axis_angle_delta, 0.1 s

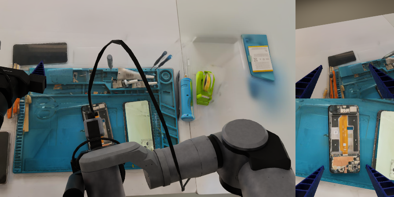R 255 39 35, 37 9 -93, 22 -98 0, 91. L 442 223 220, 81 -12 -57, -16 -99 -3, 103. Camera 166 -2 861, 28 -10 -96, -2 -100 10

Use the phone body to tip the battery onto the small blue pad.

right position: 1.0 -1.6 5.0; rotation: -0.68 0.70 -0.22 0.1; gripper: 9.8
